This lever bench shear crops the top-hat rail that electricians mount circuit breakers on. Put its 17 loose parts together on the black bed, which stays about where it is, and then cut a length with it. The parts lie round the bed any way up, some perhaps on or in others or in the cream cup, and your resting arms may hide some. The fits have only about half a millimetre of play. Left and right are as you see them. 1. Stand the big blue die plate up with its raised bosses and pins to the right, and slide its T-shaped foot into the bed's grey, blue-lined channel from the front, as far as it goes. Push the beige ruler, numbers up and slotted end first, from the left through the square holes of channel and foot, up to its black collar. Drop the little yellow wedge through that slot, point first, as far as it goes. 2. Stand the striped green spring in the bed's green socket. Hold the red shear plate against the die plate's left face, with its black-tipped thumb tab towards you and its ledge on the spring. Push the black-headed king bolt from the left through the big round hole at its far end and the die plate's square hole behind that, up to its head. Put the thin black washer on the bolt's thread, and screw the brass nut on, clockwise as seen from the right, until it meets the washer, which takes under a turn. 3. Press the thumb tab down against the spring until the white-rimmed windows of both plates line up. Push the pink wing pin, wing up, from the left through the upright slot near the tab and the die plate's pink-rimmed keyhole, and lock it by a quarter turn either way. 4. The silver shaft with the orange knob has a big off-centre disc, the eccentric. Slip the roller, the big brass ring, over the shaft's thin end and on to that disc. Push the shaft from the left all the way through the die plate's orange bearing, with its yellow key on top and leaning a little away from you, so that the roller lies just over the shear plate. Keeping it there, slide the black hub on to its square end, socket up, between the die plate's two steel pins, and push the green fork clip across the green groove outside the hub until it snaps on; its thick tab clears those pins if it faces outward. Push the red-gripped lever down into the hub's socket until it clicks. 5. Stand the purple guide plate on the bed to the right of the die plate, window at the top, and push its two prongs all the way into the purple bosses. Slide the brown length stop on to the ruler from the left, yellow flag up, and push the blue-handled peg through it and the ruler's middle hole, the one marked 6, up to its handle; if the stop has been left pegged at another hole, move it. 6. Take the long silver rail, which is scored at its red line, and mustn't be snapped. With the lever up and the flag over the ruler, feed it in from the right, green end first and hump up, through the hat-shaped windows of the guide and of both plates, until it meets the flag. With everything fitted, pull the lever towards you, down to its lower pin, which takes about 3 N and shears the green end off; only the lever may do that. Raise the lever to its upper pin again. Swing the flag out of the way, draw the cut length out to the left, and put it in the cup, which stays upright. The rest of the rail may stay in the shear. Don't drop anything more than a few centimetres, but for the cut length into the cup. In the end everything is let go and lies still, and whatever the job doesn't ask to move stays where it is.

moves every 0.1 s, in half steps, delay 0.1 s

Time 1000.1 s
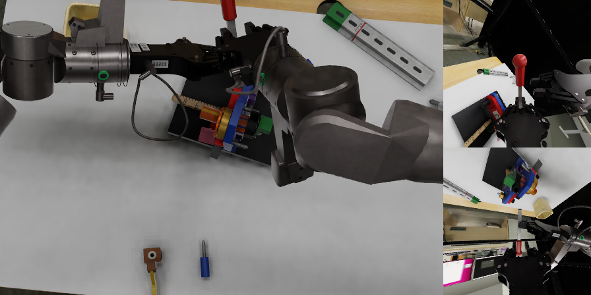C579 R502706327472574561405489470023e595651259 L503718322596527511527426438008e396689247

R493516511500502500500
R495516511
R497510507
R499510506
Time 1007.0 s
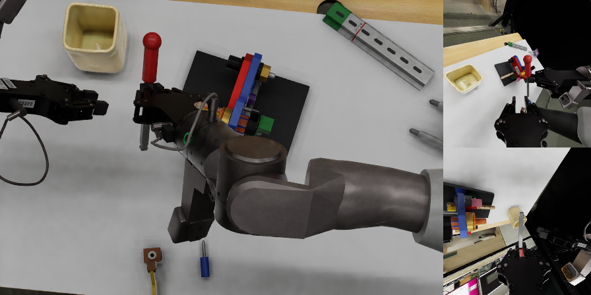C579 R474716311454568558412457481010e583668260 L459717305579561508553440440023e369663229

L515492490491508493500e503494518
L513498494495504495500e500492516
L512504498498504498500
L512506496498502498500
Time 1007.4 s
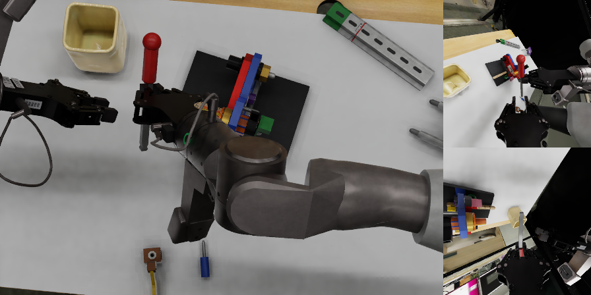C579 R473716311454568558412457481010e583668260 L462716303581559501548435440023e370664232

L514504498497502496500
L514504498
L514506498498502498500e502496512
L510504499e497488510
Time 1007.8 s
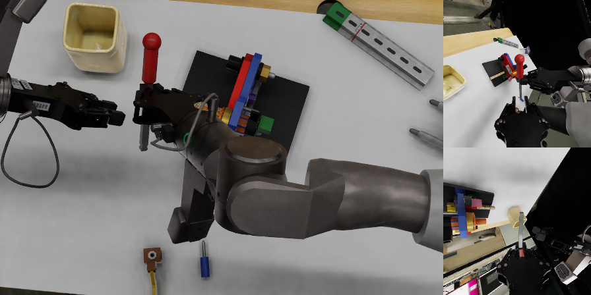C579 R473716311454568558412457481010e583668260 L465717302582557499545433441023e371665233

hold
hold
hold
hold
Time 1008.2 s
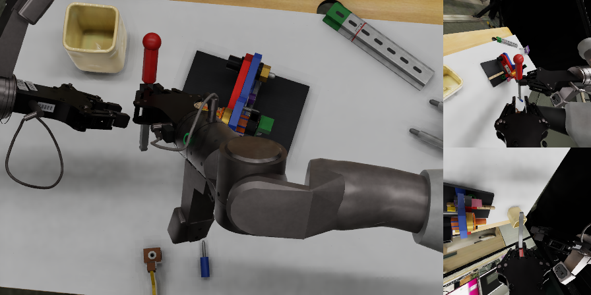C579 R473716311454568558412457481010e583668260 L465717302582557499546433441023e371665234

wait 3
L510506499500498498500
L520514499
L518510495
L518508495
L518512497500500498500
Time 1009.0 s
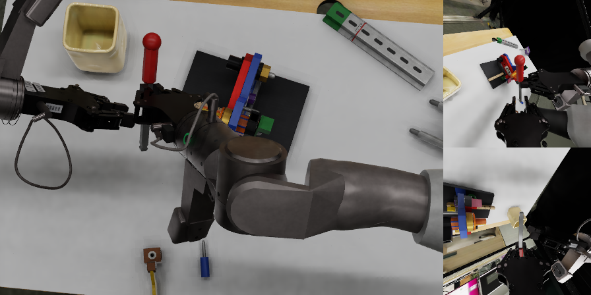C579 R473716311454568558412457481010e583668260 L468719303582557500546433441023e372666235

L520512497
L512508498e501496508
L510506499e499492508
L508508499
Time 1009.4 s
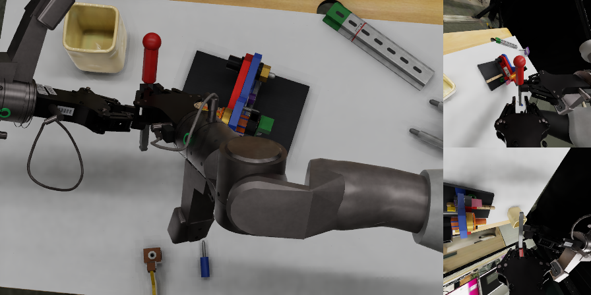C579 R473716311454568558412457481010e583668260 L471721302583556500545433442023e373667236

L512508498
L514508498
L512506498
L508502499500500500476
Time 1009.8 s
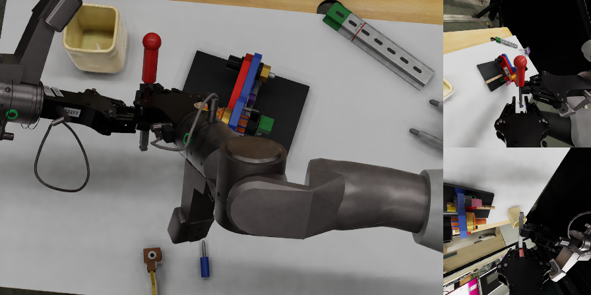C579 R473716311454568558412457481010e583668260 L472723302583556500545433442023e373668236

L504500499500500500476
L504500499500500498487
L500502500500500500493
L500502500500500500493
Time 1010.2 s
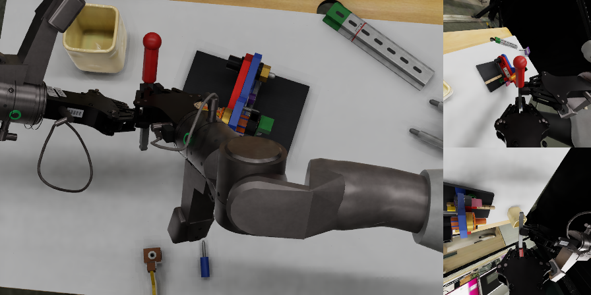C579 R474716311454568558412457481010e583668260 L473723302583556500545432442008e373668236

L500502500500500500493
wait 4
R500500500500500500514
R500500500500500500511
R500500500500500500509
hold
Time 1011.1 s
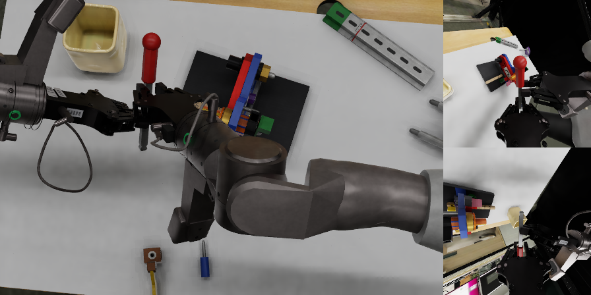C579 R474716311454568558412457481019e584668260 L473723302583556500545432442008e373668236

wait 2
R508486489
R519472477
R523464475
R523464477
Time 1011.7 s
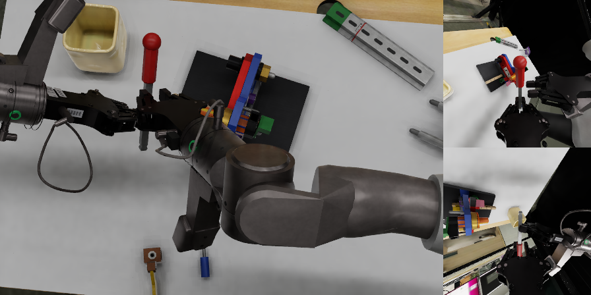C579 R476712307454568557412457481019e586667259 L473723302583556500545432442008e373668236

R514478486497506507500
R508492499493512511500
R508504501486520514500
R510504499482526519500 Le497488507
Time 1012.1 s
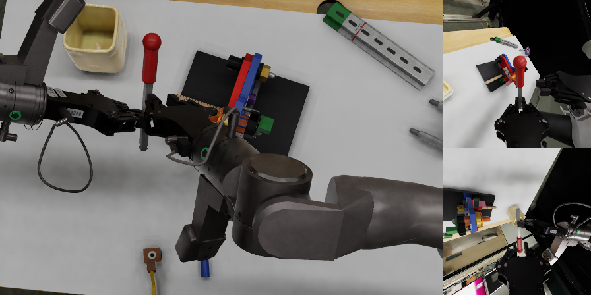C579 R478709305454568558414450491019e589668256 L473723302583556500545432442008e373668237

R516506500481526521500 Le495486507
R522508499481526521500e516510482 L496502501
R526508500481528521500e519508479
R528508500480526519500
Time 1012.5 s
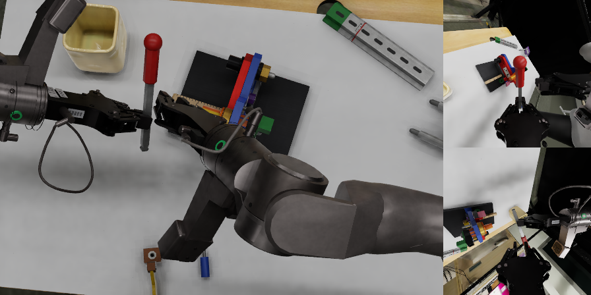C579 R482711305455569557423438515019e591671252 L473723302583555500545432442008e373667237

R534510499481526521500
R536510501483528521500
R542514500481528521500
R542514498481526521500
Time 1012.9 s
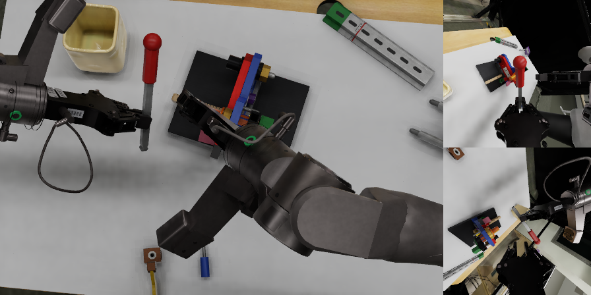C579 R489712305455570556439430537019e596673245 L473723302583556500545432442008e373667237

R549516501480528519500
R548516499481528521500
R553514501481526521500 L511498508499498496492
R557518500480526519500 L522496515501498492492e508506513
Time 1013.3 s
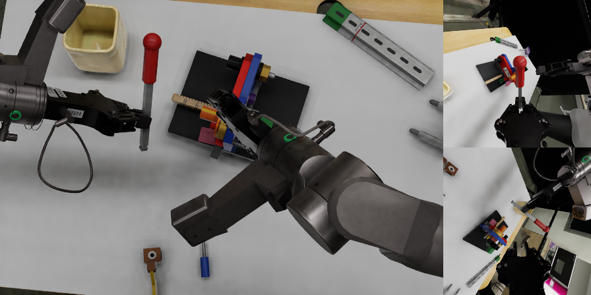C579 R498715305455571555459429558019e602675236 L474723302584555500545432442008e374668238

R557516502482528519500 L542494526502496486492e519522520
R555516500482526519500 L553492535503496481492
R536512501488516512500 L540494525502498486492
R535512501489514510500 L540494527502498488492
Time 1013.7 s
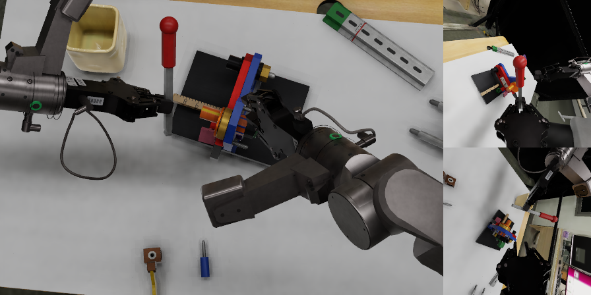C579 R508717305455571554478433571019e607675228 L482721308589546503539429442008e378672241

R536512501488518512500 L551492535504496485492
R543512502488520512500 L558490536504496483492
R547514501486520514500 L556492536504496483492
R553516501484524516500 L560490540506496483492
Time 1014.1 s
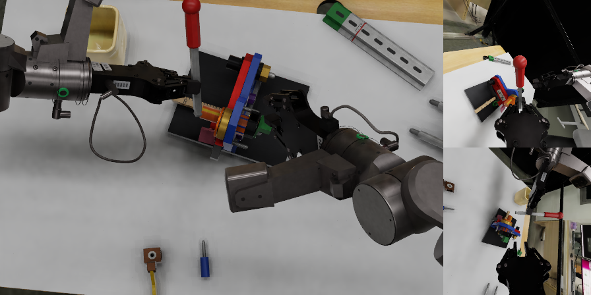C579 R514719305454572553494438579019e610673222 L492719316593536508533427441008e384678245

R541514502490518512500 L544494528505496489492
R544516500488518512500 L538494523503498492492
R553516501482524517500 L540494529505498491492
R563518503480528519500 L529494518503498493492
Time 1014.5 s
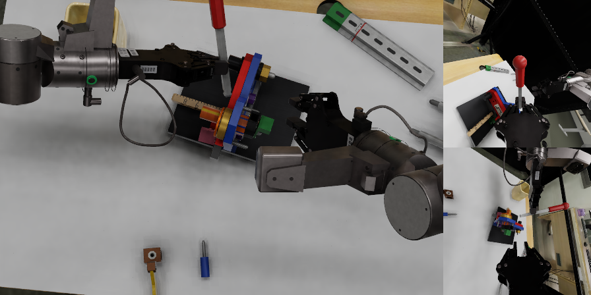C579 R523721305454572552513448584019e613671215 L501718322595528511529426439008e390683248

R563520501480528519500 L511498505e512512498
R563520499480528519500
R561518499482528519500
R559518502482526517500
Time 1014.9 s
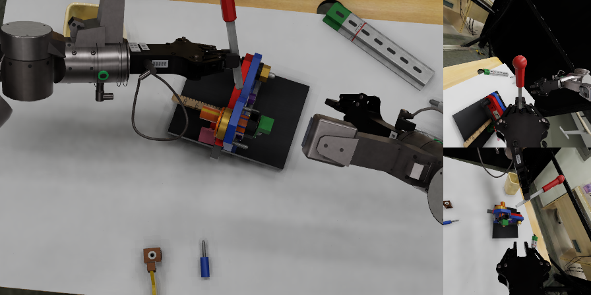C579 R535724305453572552538463585019e615668208 L503717322596527511528426439008e393684249

R557520500480526519500e504492473
R553516503480528519500e502496473
R550518499480528519500
R548516499480528519500
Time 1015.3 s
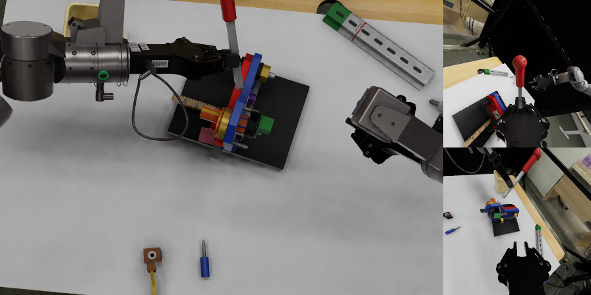C579 R544727305452572550558483580019e616666203 L503718322596527511528426439008e393684249

R546516499480528519500
R542514500482526519500
R536512501484524516500
R526510500489516510500
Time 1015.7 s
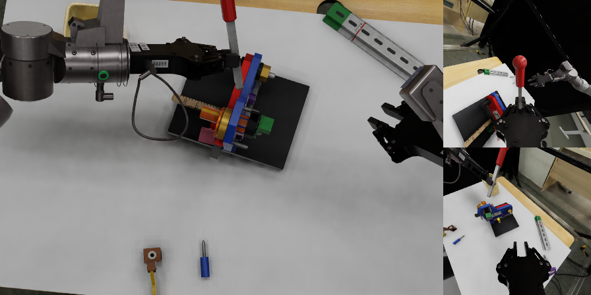C579 R552729305451571550573502568019e617664200 L503718322596527511528426439008e393684249

R520506499489514510500
R518506499488516512500
R518506501488518512500
R510504501493510507500
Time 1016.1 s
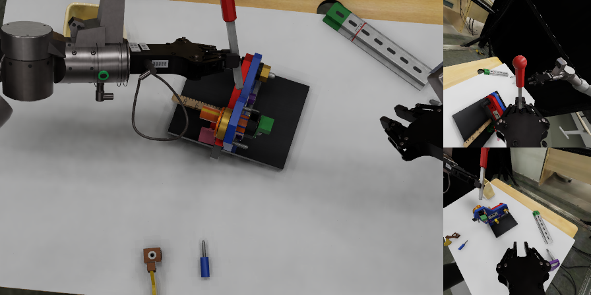C579 R555730305451572550579514559019e617665199 L503718322596527511528426439008e393684249

R510504501491514509500
R512504500486520516500
R512506500488516512500
R510504501488518514500
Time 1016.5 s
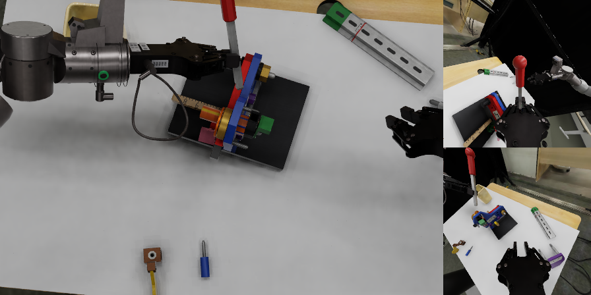C579 R557730305450571549584524549019e616666198 L503718322596527511528426439008e393684249

R506502501484524518500
R506504499490516512500
R502502500497504505500
hold
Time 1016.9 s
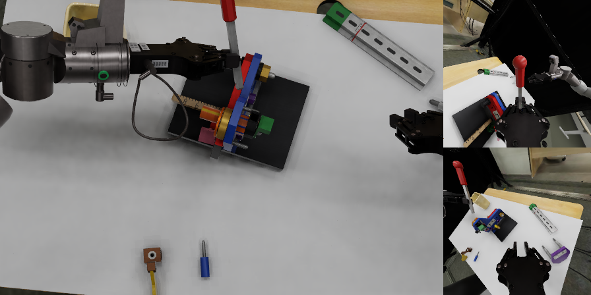C579 R558731305450571550586534538019e615669197 L503718322596527511528426439008e393684249

Re495510497
Re495510497
hold
hold
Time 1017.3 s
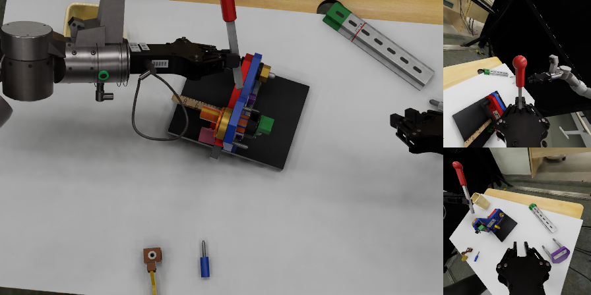C579 R558731305449571550586535538019e614669197 L503718322596527511528426439008e393684249

hold
R500500500503494493500
R500500500507488489500
R496496501512480484500
R494494501515474480500
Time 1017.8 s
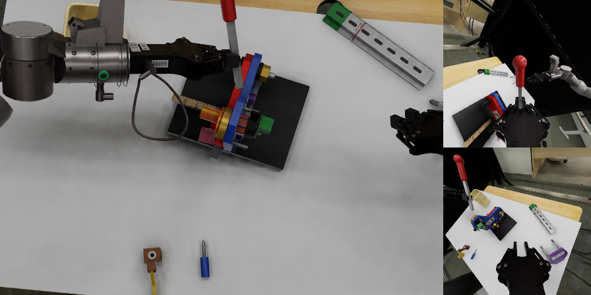C579 R558731305451572549584526547019e615668198 L503718322596527511528426439008e393684249

R490492501515470480500
R488490504515470480500
R487486506515472480500
R484484504515472480500
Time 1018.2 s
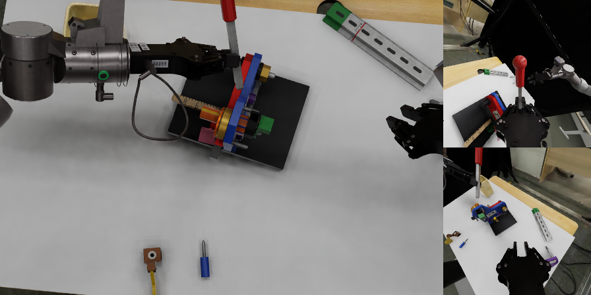C579 R556730305452574546575508566019e617665201 L503718322596527511528426439008e393684249

R480484505515472480500
R479482505515472480500
R477480505517472479500
R477480505517472479500
